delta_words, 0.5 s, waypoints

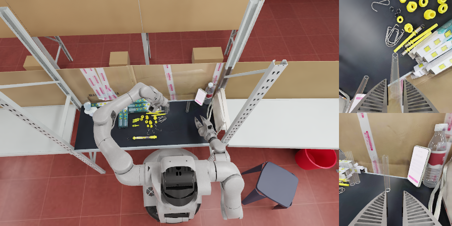R 215 1349 664, -28 42 86, 95 0 31, 32. L -26 1309 762, 25 91 34, -80 0 61, 33. Camera 1453, 0 89 46, 100 0 0

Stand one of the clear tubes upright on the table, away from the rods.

R right 0 tipaway 0 open 1 L right 4 down 6 away 2 ccw 1 tipright 1 close 17
